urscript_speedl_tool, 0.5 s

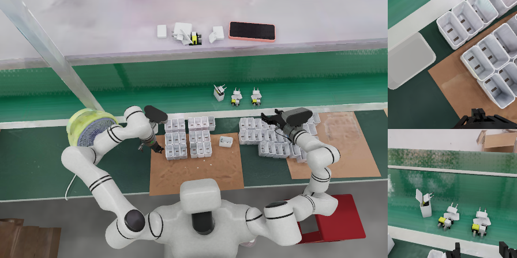R 326 885 478, -26 57 78, 95 2 30, 62. L -175 958 336, 2 100 4, 86 0 -51, 5. Camera 1038, -1 91 42, 100 1 0

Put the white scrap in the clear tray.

speedl(in_tool([0.000, 0.000, 0.000, 0.00, 0.00, 0.00]), a=5) # right
rq_move(0) # right
speedl(in_tool([0.061, -0.089, 0.002, 0.00, 0.03, -0.06]), a=5) # left
rq_move(255) # left
